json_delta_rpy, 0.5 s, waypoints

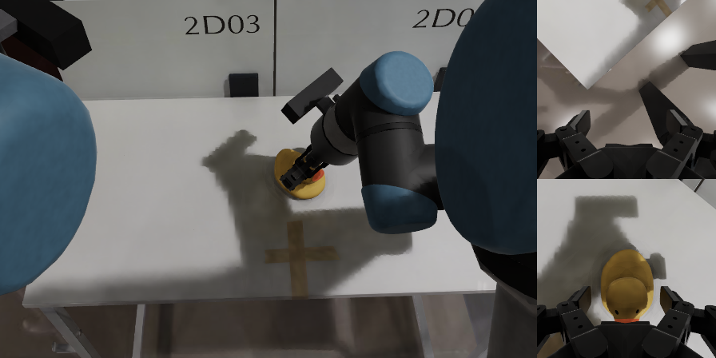R 580 -21 55, 28 29 -92, 70 -71 -1, 76. L 328 250 373, 0 -1 -100, -66 -75 1, 85. Camera 61 59 769, 57 -2 -82, -4 -100 0

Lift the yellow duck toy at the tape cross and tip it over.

{"right": {"position": {"x": 2.2, "y": 0.2, "z": 0.4}, "rotation": {"roll": -0.2, "pitch": -0.3, "yaw": 0.2}, "grip": 0.05}, "left": {"position": {"x": -0.1, "y": 0.0, "z": -0.2}}}
